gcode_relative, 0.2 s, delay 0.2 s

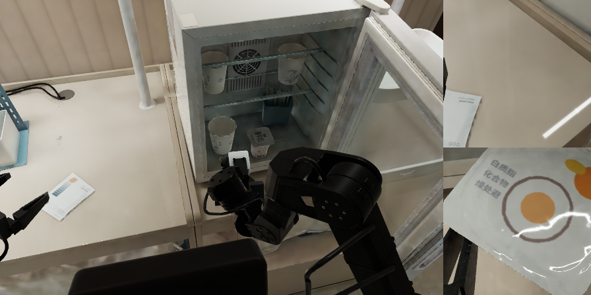R 406 -147 88, 86 -9 -50, -10 -99 1, 56. L 344 256 260, 78 -59 -20, -60 -80 1, 91. Camera -50 -19 731, 66 -14 -74, -20 -98 0

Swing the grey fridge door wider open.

T1 G91 G1 X1.1 Y-0.6 Z-15.5 A0.0 B0.0 C0.0 S44.6
T2 G91 G1 X0.5 Y1.9 Z-0.8 A0.0 B0.2 C0.3 S91.2
